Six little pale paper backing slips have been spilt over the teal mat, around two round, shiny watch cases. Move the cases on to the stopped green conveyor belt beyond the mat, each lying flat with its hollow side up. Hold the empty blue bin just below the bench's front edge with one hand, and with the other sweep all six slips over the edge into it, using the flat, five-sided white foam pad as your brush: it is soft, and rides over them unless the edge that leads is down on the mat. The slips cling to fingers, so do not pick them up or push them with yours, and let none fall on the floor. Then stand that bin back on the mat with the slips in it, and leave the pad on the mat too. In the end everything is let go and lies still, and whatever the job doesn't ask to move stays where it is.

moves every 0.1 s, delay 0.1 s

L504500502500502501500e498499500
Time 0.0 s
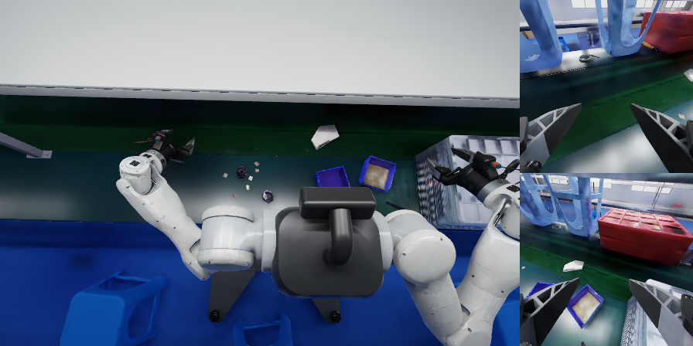C575 R638685317474557578594496534080e622678203 L432718346531558575592500462080e459708242

L516500507499508504500e491497500
L533501511498517508500e482493501
L549505511498524511500e475489501
L561513505496529513500e470485501
L567523494494533514500e466482502
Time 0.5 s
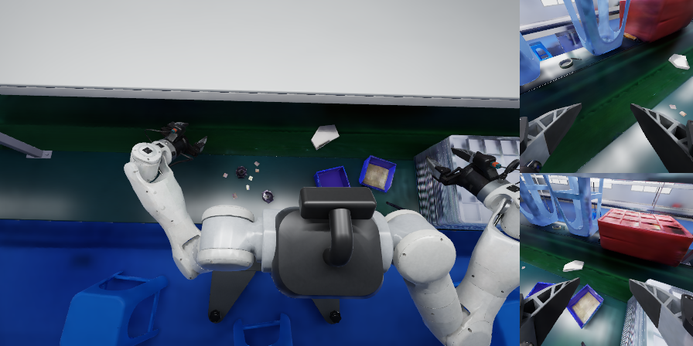C575 R638685317474557578594496534080e622678203 L450720350543566561575512435080e450704243

L568531481492535513500e465479503
L563538467490535512500e466477504
L554541456489533511500e469476505
L542540449488529509500e473477505
L531535449489525507500e478479504
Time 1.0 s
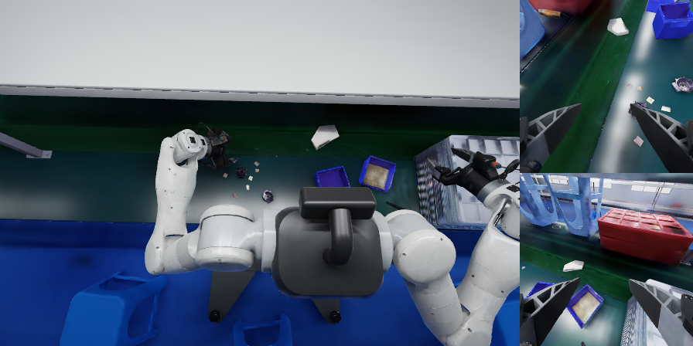C575 R638685317474557578594496534080e622678203 L480738334552583519522508403080e435694244

L520527457491519505500e484484503
L510516472494511503500e491490502
L504507488497504501500e496496500
L502502496
hold
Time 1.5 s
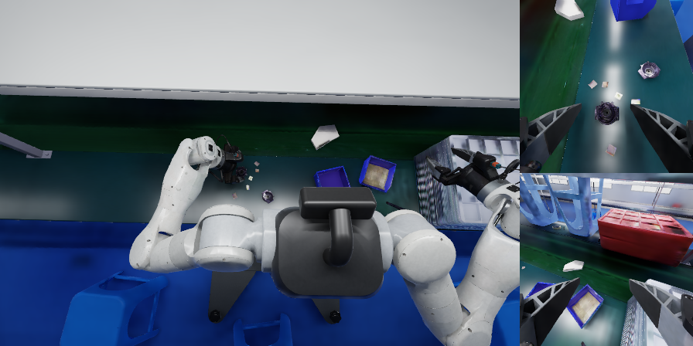C575 R638685317474557578594496534080e622678203 L485745322550587502504500400080e430688245

hold
hold
L498506499500501500487
L496511499500502500487
L495515498500503500494e490488505
L497509499e487484507
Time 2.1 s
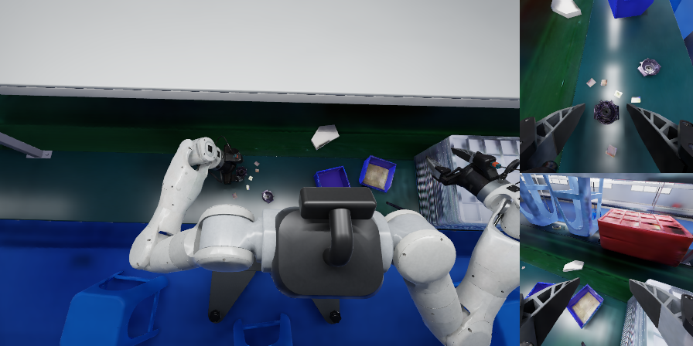C575 R638685317474557578594496534080e622678203 L485749322551586502502501400068e429688246

L496510498499502501500
L497512500500502501500
L497513500500502501500
L499508500e494493506
L500505501e493491506
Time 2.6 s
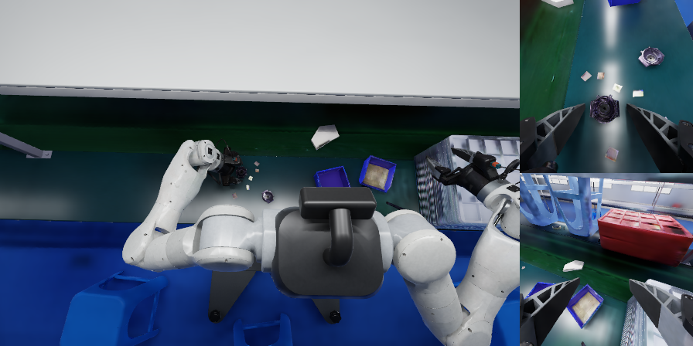C575 R638685317474557578594496534080e622678203 L484754321550587499498500400068e426685247

L498505500
L500503500500500500466
L499501501500500500466
L500500501500500500480
L500500501500500500486
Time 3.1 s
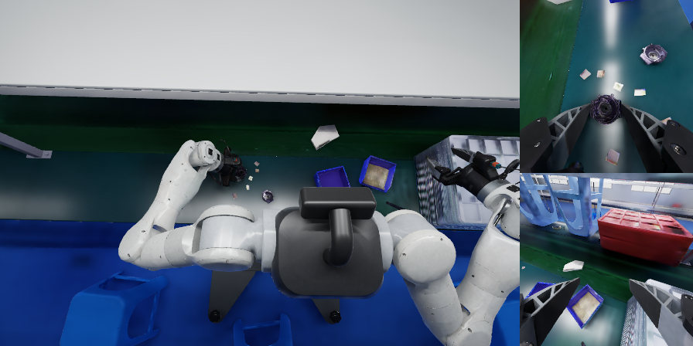C575 R638685317474557578594496534080e622678203 L483755321549587499498500400049e425683249

L500500501500500500486
L500500500500500500486
L500494500
L500488500
L500484501
L500485500e491486503
L499485500e490484504
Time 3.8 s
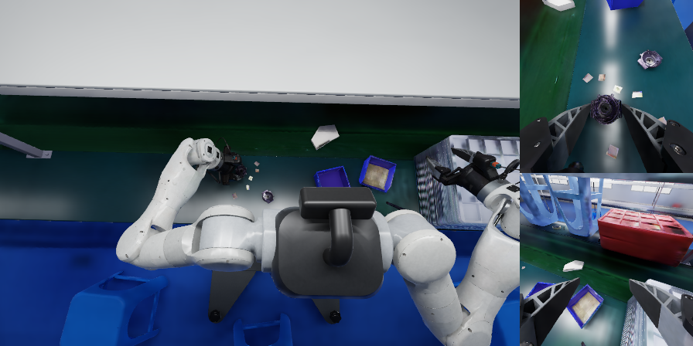C575 R638685317474557578594496534080e622678203 L483749322550587499499500400049e424681249

L498486499
L500486500
L500492500
L500497500
hold
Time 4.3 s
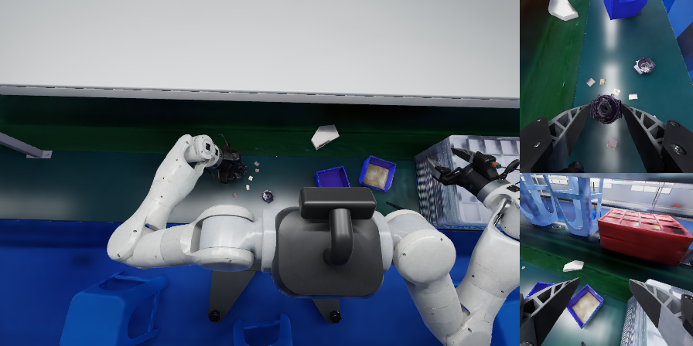C575 R638685317474557578594496534080e622678203 L483745322550587499498500400049e421677250

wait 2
L498501504e501502502
L494505516500497499490e504507508
L489509533501494499490e507513517
L486511545501492499490e510516526
L487510553500492500490e513516535
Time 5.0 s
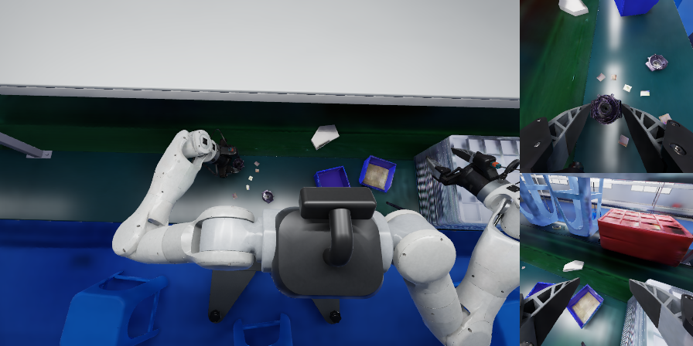C575 R638685317474557578594496534080e622678203 L479748332551586503505500400049e424680257

L489508557500493500490e515513541
L492504557501494500490e515508543
L493500550501496501490e513503539
L495497540501497501490e511500533
L497497526e507499521
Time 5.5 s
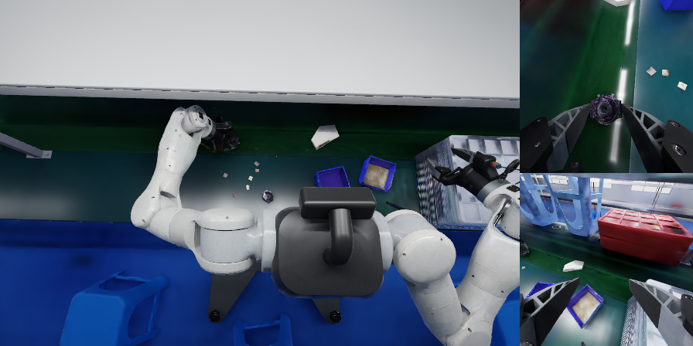C575 R638685317474557578594496534080e622678203 L475750357549587508515500401049e429685273

L499498511e503499510
L500500503
hold
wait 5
L500506500
L500511500
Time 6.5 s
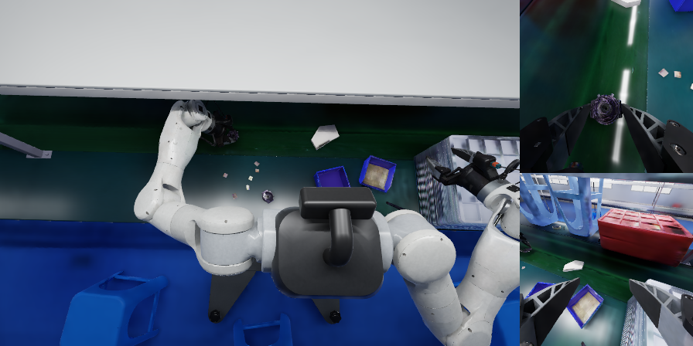C575 R638685317474557578594496534080e622678203 L474751360549587508515501401049e431685277

L500513499
L500508499
L500506498e497495502
L500505499e496494503
L498502500499500501516
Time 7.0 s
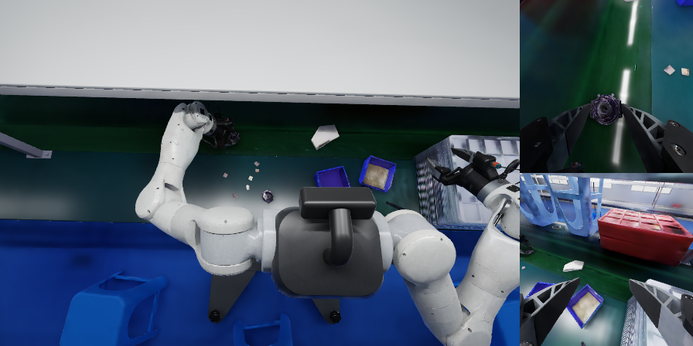C575 R638685317474557578594496534080e622678203 L475755360549587508515500401049e431685277

L499500500500500500516
L499500500500500500511
hold
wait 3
L500494500
L500488500
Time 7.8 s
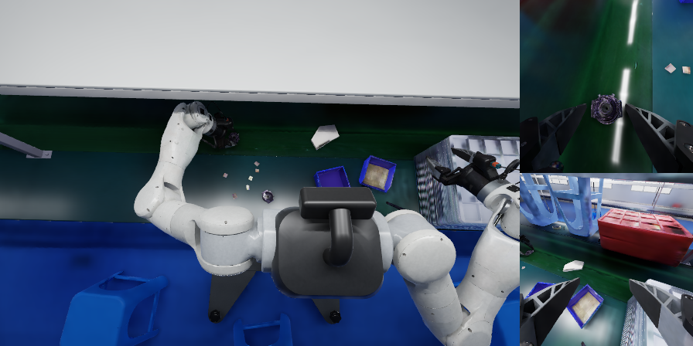C575 R638685317474557578594496534080e622678203 L474754359549587507515499401064e431684278

L500484501
L500483502
L500483502
L501483502
L501484502e492487502
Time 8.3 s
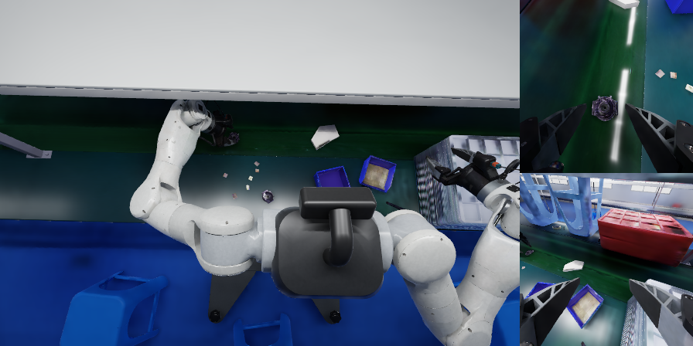C575 R638685317474557578594496534080e622678203 L474747359549587507515499401064e429681277

L500490502e493489502
L498497501
hold
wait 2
L504499499501502500500e500500501
L514499494501507501500e500498503
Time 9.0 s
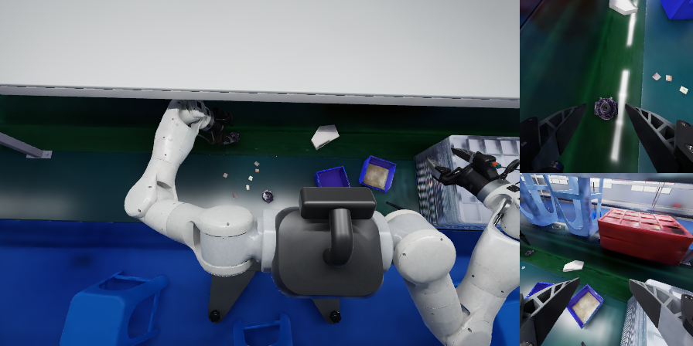C575 R638685317474557578594496534080e622678203 L475744359549587507514500401064e427678278

L527500487502514502500e500496507
L537501479503521502500e501494509
L543502469503526502500e501493511
L546502459502529503500e500491512
L545503450501531502500e500489513
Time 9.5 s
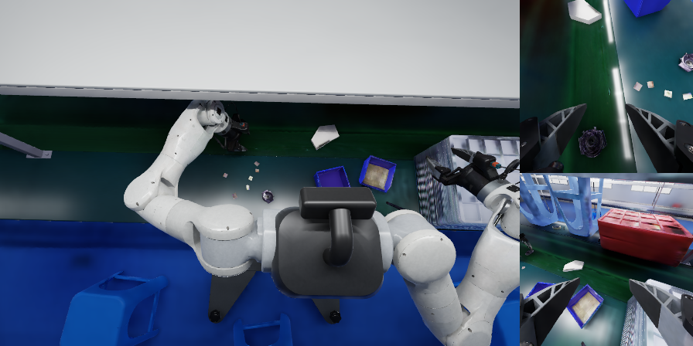C575 R638685317474557578594496534080e622678203 L494745346546588492476504403064e427675282

L539504442500533502500e500488512
L531505436500532502500e500488511
L524504434499531500500e499487510
L515503435497529500500e499488509
L507501441496525500500e500489508
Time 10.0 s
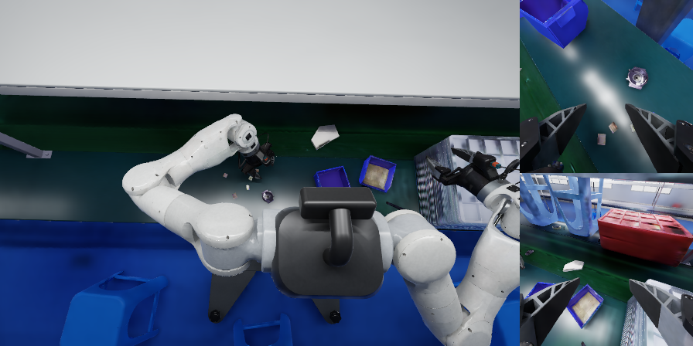C575 R638685317474557578594496534080e622678203 L509747314534588468427502431064e427670287

L503500449496520500500e499490506
L500500461497514500500e499492504
L499499477499509500500e499495502
L499499492500504500500e500498501
hold
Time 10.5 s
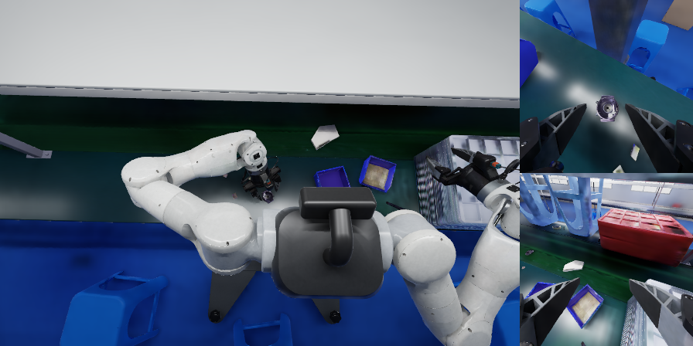C575 R638685317474557578594496534080e622678203 L510747297525587457414500450064e427667290

hold
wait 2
L498506499500499500500
L497512499500497500500
L498511498
L498511498499498500500
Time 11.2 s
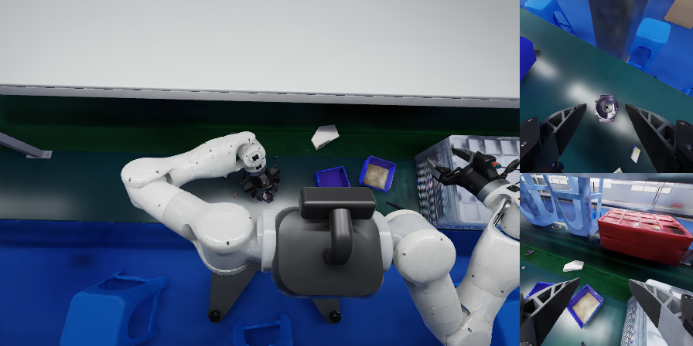C575 R638685317474557578594496534080e622678203 L510750297526587458415501448064e427667289

L499512499500498500500
L499511498500498501500
L500507498
L500506499
L500504499499500500471
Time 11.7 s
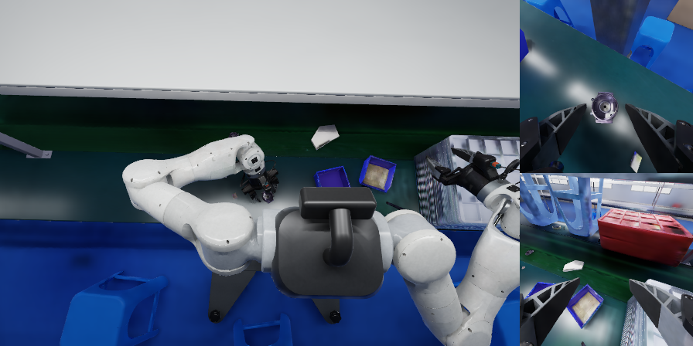C575 R638685317474557578594496534080e622678203 L509754297527587459416500446064e427668289

L501502499499500499471
L501500499500500499483
L501500499500499500493
L501500499500500500493
L501500499500500500493
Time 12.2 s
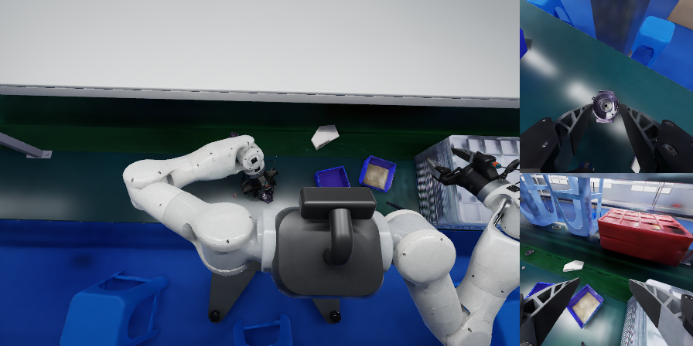C575 R638685317474557578594496534080e622678203 L509755297527587459416500446042e427668288

L500494499
L500488500
L500485501
L501485503
L501485502
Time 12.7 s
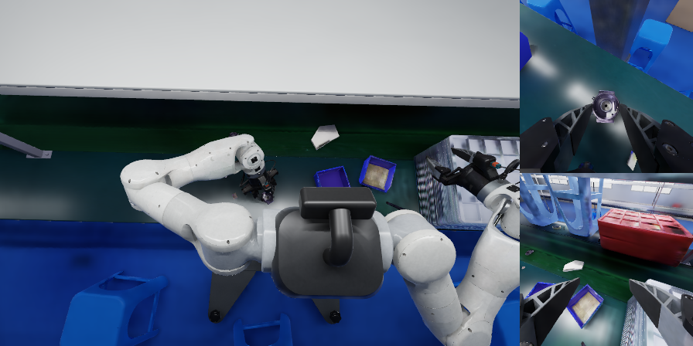C575 R638685317474557578594496534080e622678203 L509750296527587458416500446042e426666288

L500484502e497489503
L500484502e497488503
L499491502
L499497501
hold
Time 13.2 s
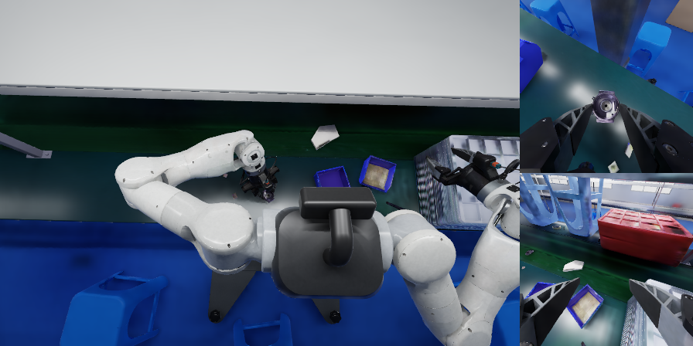C575 R638685317474557578594496534080e622678203 L509745297527587459416500446042e425663288

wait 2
L498501503499497500490e499498500
L494504512497489500490e497494498
L487507527495477501490e493489495
L476510543494467502490e490485491
L464512558496459502504e489482488
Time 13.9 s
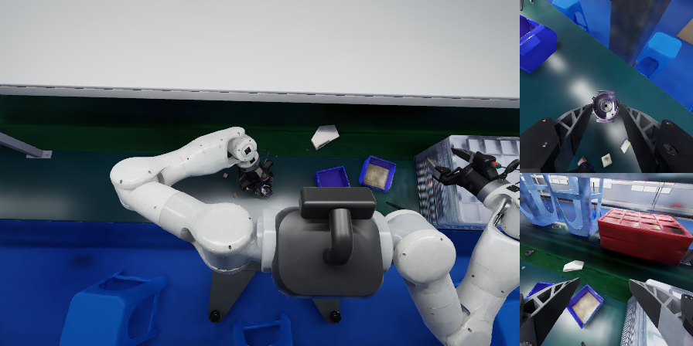C575 R638685317474557578594496534080e622678203 L505746306540584462436495423042e422659286

L449512571498453503500e488480484
L433510577500450504490e488481482
L419507577503450504490e489482481
L411504568504454505504e491485481
L412501555504460505500e493489483
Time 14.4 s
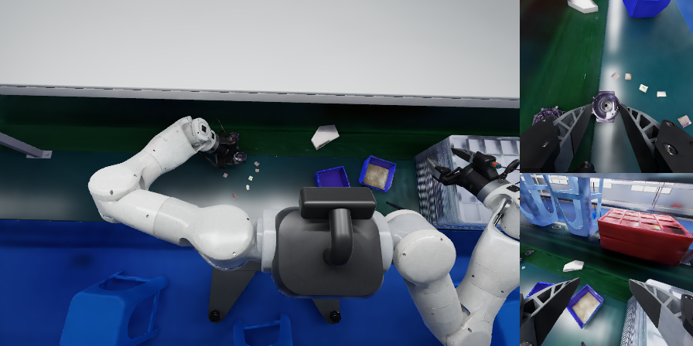C575 R638685317474557578594496534080e622678203 L471751343552586506519495402042e417651278

L427498538504469504490e495492486
L452498521503481503490e497495491
L481499508501493501504e499498496
L496500502
L499500501500500500490
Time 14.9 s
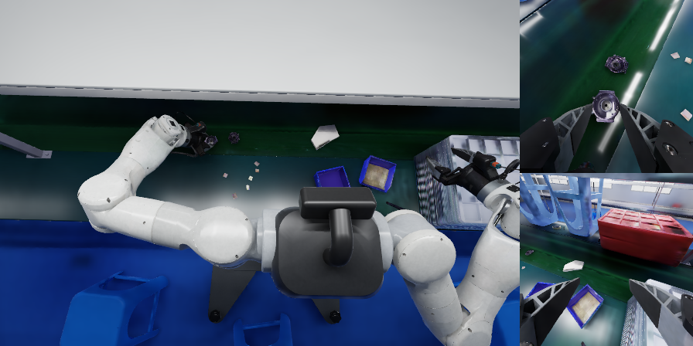C575 R638685317474557578594496534080e622678203 L450750353544587524548500412042e415648274

hold
L500500501500500500504
hold
L500500500500500500490
L500506500
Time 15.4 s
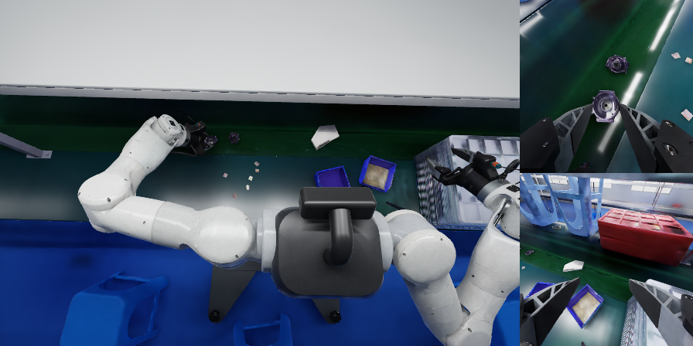C575 R638685317474557578594496534080e622678203 L450750353544587524548500412042e415648274

L500511500500500500504
L500513499
L499511498500500501490
L499507498
L500503499500500500524
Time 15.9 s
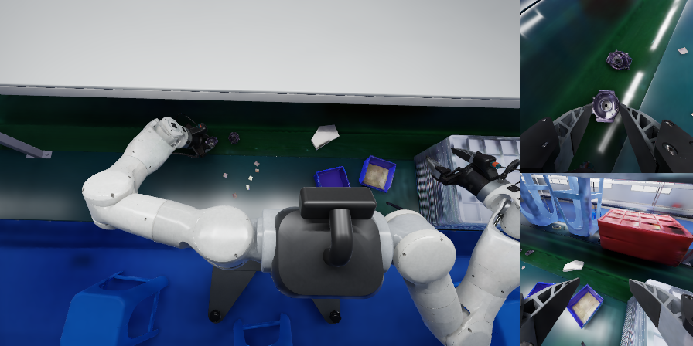C575 R638685317474557578594496534080e622678203 L450754353544587524548500412042e416649276

L500502499500500500524
L499501499500500500515
hold
hold
hold
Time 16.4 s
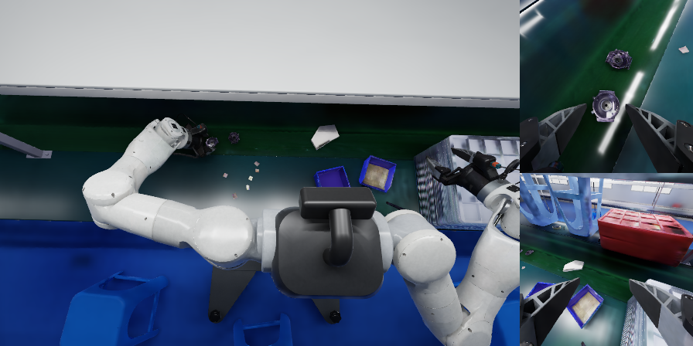C575 R638685317474557578594496534080e622678203 L450754353544587524548500412064e416649275

hold
L500494500
L500488500
L501484502
L501483503
L501483503
L501483502
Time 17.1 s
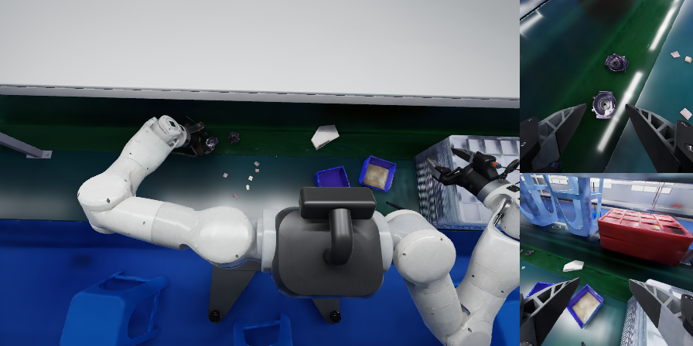C575 R638685317474557578594496534080e622678203 L450749352544587523548500412064e415648273

L501483502
L501489503
L501495503
L501498501
L501498501
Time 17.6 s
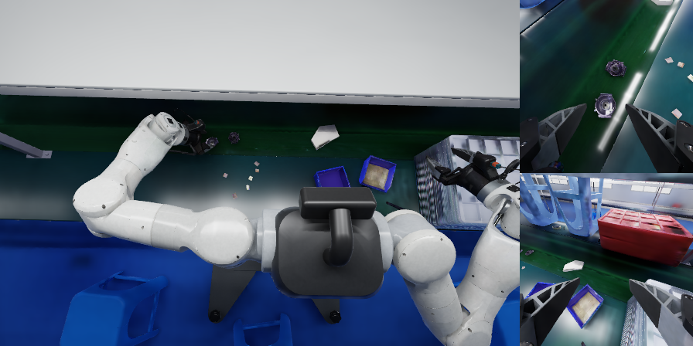C575 R638685317474557578594496534080e622678203 L450745353544587524548500412064e414647271

L500498502
L500498502
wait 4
L505500500499502500500e501500503
L520499501499507499500e503502511
L541498503499515498500e507504521
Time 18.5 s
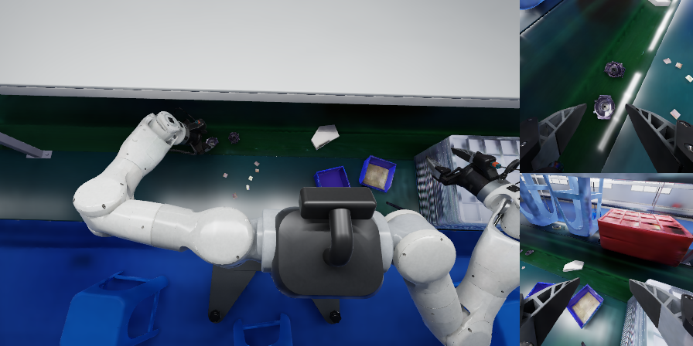C575 R638685317474557578594496534080e622678203 L453744353545587522544499410064e416647274

L561499500498522498500e511506532
L576499495498527497500e517508539
L588497487497533496500e523511544
L594496477496537496500e530514547
L597494468497538496500e536516547
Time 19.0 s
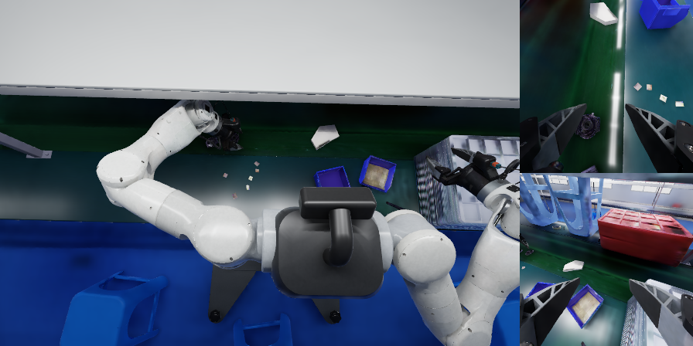C575 R638685317474557578594496534080e622678203 L493742349553584490492494401064e426652293

L594493459497539496500e542517545
L591490451498541496500e548519542
L583487447499540496500e551519536
L575485444499537496500e553519530
L564484446500534496500e553518523
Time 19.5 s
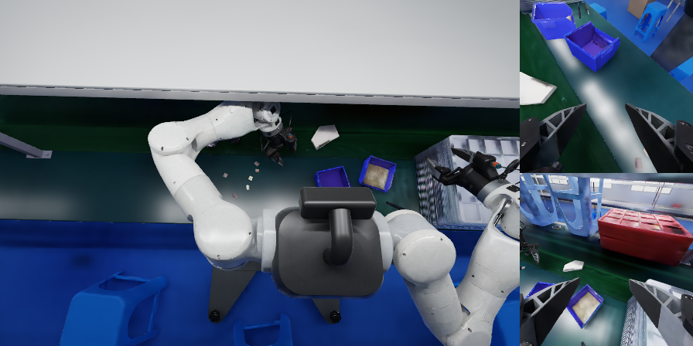C575 R638685317474557578594496534080e622678203 L537737325536581455428493431064e449660312

L554483449500531496500e550516517
L545484455501527496500e545513512
L535486463501522496500e538511507
L524489472501516497500e528508504
L514494484501509498500e516505502
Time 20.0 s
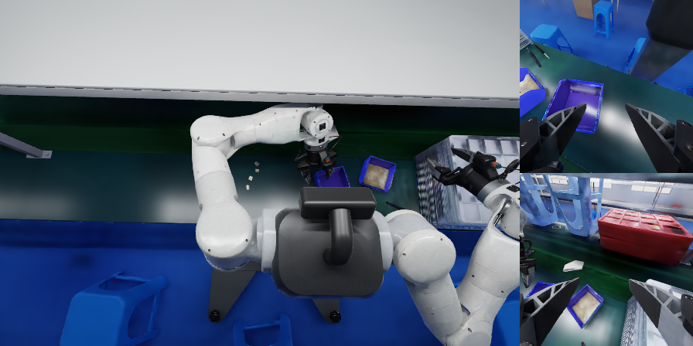C575 R638685317474557578594496534080e622678203 L558729304518581444405499469064e469666319

L506498493500503499500e506502500
L501500497
L500501498
L501501498
L501501498
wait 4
L500506500500501500476
L501512500500501500476
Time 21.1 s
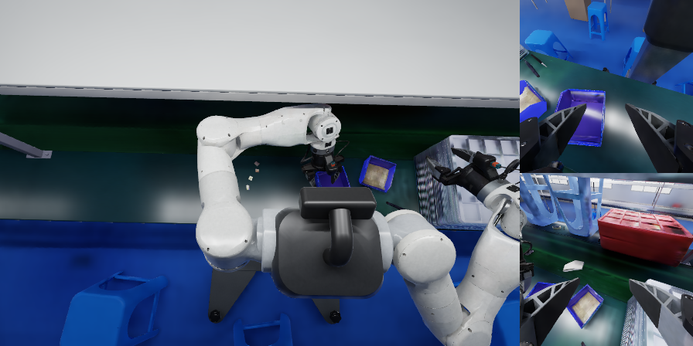C575 R638685317474557578594496534080e622678203 L559729303517581444404501472053e472666320

L501514500500501501488e506491504
L501514501e507487506
L499514504501502501500
L499513503
L500513502
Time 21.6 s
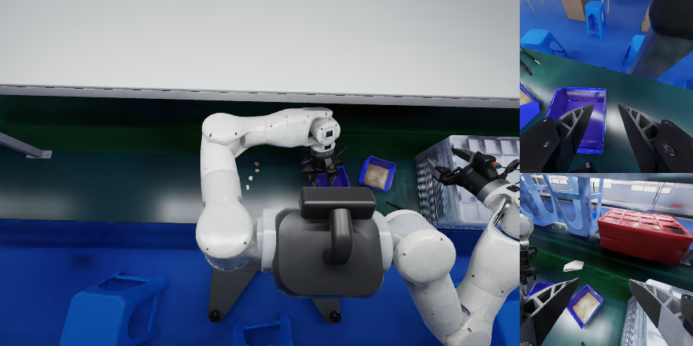C575 R638685317474557578594496534080e622678203 L560736303515581443403500474041e475665321

L500515501500501500500e507493503
L500514500e509491504
L498513503
L499513502501501501500
L500512501
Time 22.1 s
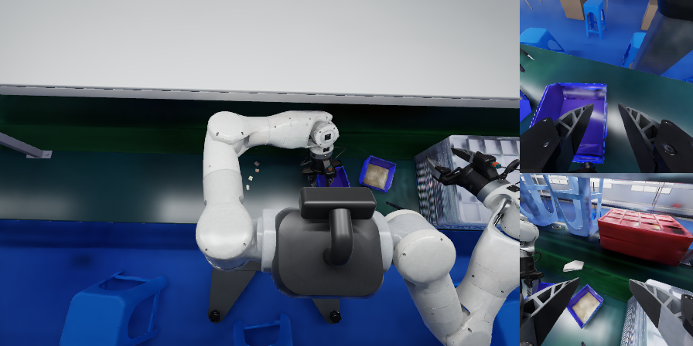C575 R638685317474557578594496534080e622678203 L561743303515581443403500476041e478664321

L500509500
L499507501500501500488e505494502
L499506501500501500488e505493503
L498503503501500501465
L499501502500500500471
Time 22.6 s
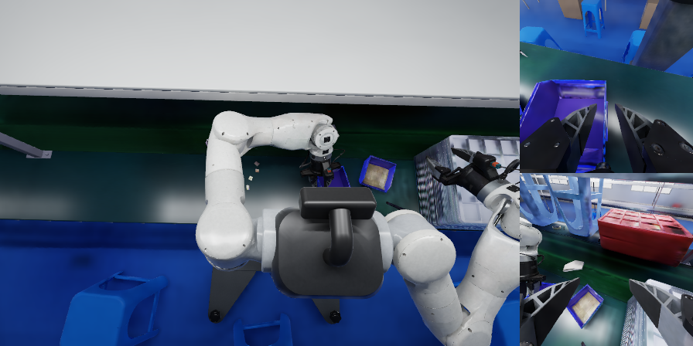C575 R638685317474557578594496534080e622678203 L561746303514581443403500477015e480664322

L499500502500500500486
hold
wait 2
L500494501
L500488500
L500485500
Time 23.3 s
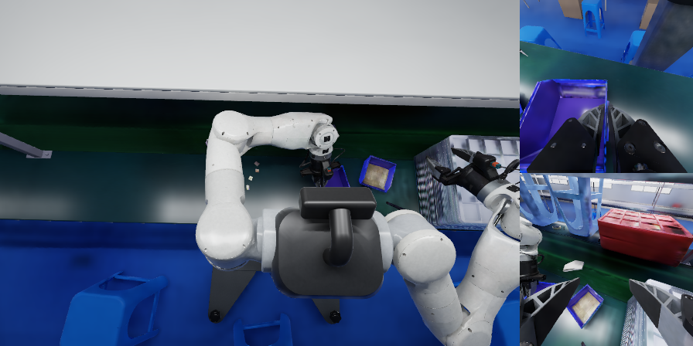C575 R638685317474557578594496534080e622678203 L560744303514581443403500476003e480662322

L501484501
L501484501e499484504
L501486501e500484504
L499494502
hold
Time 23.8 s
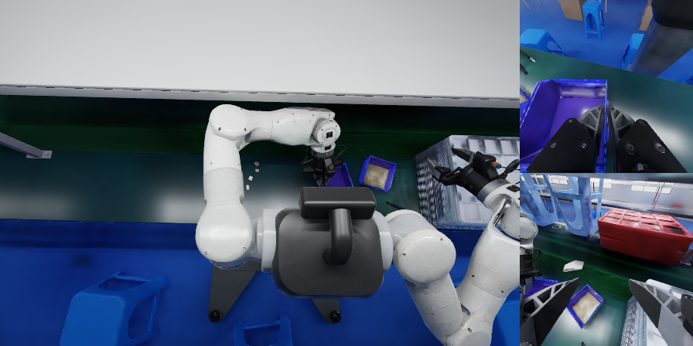C575 R638685317474557578594496534080e622678203 L561738303514581443403500476003e478658323

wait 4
L498500501e498500500
L493501501499498500498e491502499
L486502503499496499498e480504497
L479503503498493498498e470506494
L474503502497491498498e462507491
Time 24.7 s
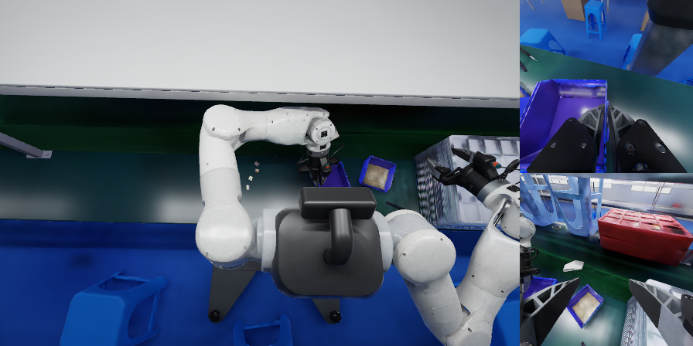C575 R638685317474557578594496534080e622678203 L555738304518580443404501471003e470658321

L468503502496490498498e456508486
L464502500496488498498e450508481
L460502498497487498498e446507474
L457501495498486498498e444504468
L455500492498485498498e444501462
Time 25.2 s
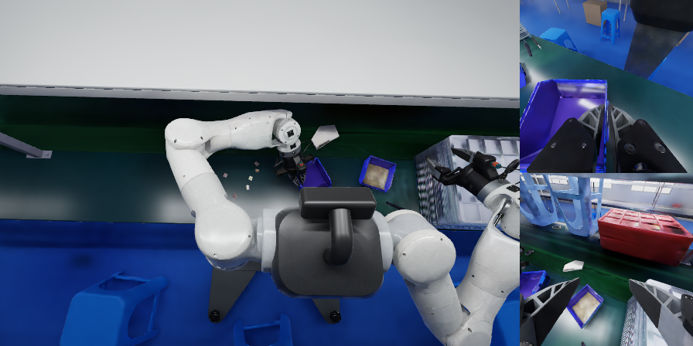C575 R638685317474557578594496534080e622678203 L536740304533576444413502451003e446661310

L454499490498485499498e447498456
L455498488499485500498e452495452
L457496486500485500498e456490448
L459495483500486501498e462487446
L461494482501487502498e469484446
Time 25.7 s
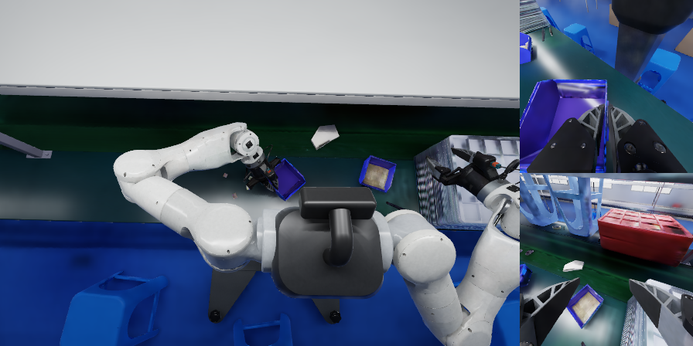C575 R638685317474557578594496534080e622678203 L513738298547576455429502429003e423657287

L464493482502487503498e475481448
L468492483501489503498e481480451
L473492484501491503498e487481457
L478493486502492503498e492481463
L483494488501493503498e495483470
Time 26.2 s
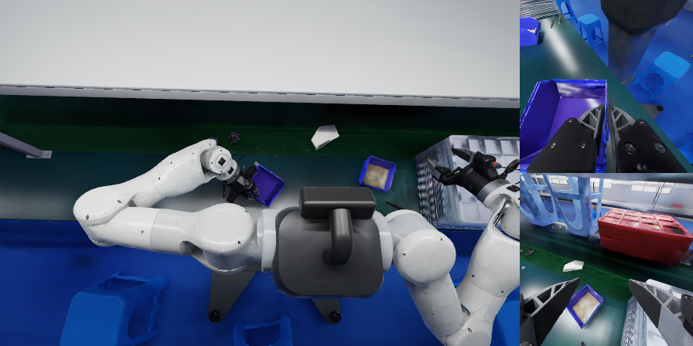C575 R638685317474557578594496534080e622678203 L497734290551580467444501417003e413649264

L487496491501495503498e497488478
L492498494e499493487
L497499496e500497495
hold
hold
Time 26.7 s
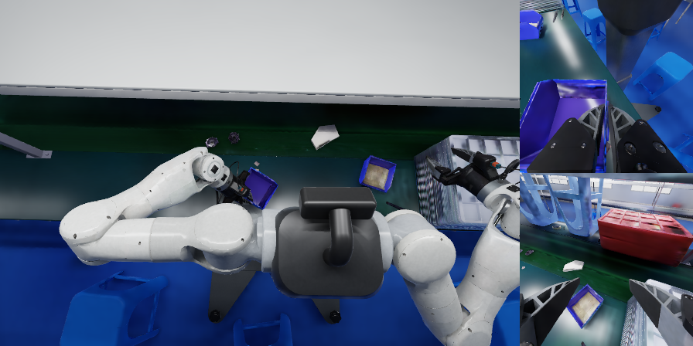C575 R638685317474557578594496534080e622678203 L494733288550581470448500415003e412644256

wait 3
L497501499e500499498
L490504496500498501498e500495491
L479508490500496503498e500490481
L471511482499494503498e501485471
L466511476499493503498e504482463
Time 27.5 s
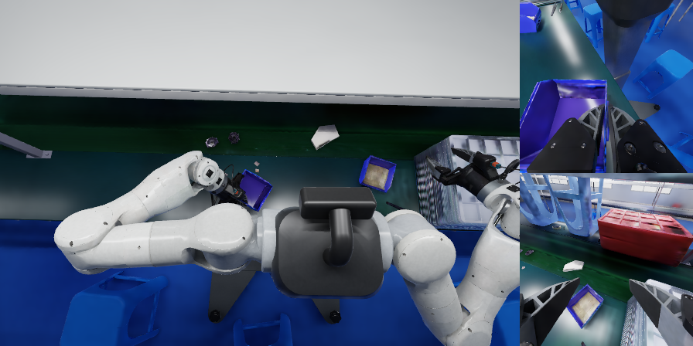C575 R638685317474557578594496534080e622678203 L486736284549583472452499412003e413640248

L463511470499492504498e508479457
L465509463499490503498e512476452
L469506457499489502498e518475449
L474503452498488501498e524475448
L483500451498487500498e530477449
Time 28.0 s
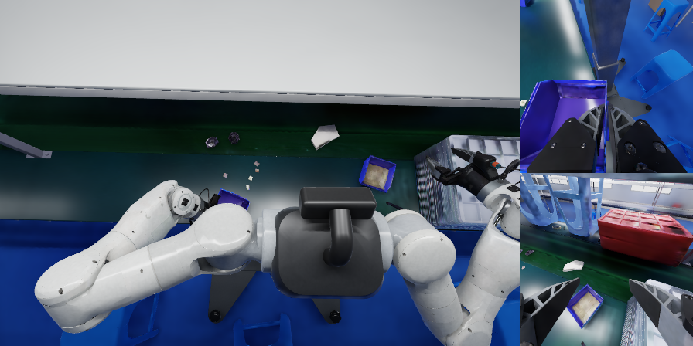C575 R638685317474557578594496534080e622678203 L468740264549585480467496406003e421628225

L492498452499487499498e535479452
L501496455500487498498e538481456
L508495460500487497498e540484461
L514494466501488496498e539487467
L516494474502489496498e537490473
